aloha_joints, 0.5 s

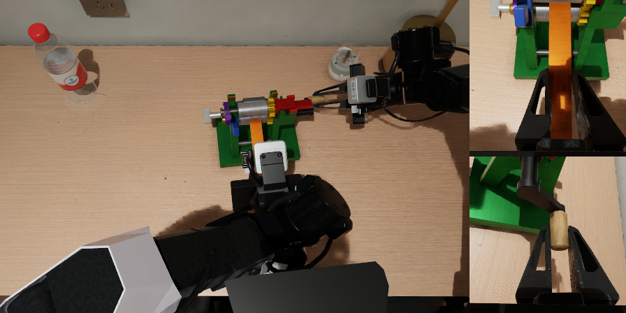R joints 7 119 -77 8 56 -80, 429 -146 95, 23 86 -46, 90 -2 43, 15. L joints -68 115 -75 5 59 -41, 300 -10 136, 86 -1 -51, -1 -100 1, 20. Camera 100 56 683, 37 -4 -93, -12 -99 0
[-1.180, 2.008, -1.308, 0.084, 1.032, -0.720, 0.21, 0.115, 2.072, -1.343, 0.133, 0.974, -1.400, 0.15]

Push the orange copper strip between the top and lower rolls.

[-1.151, 2.036, -1.481, 0.365, 0.917, -0.825, 0.20, 0.115, 2.072, -1.343, 0.133, 0.974, -1.400, 0.11]
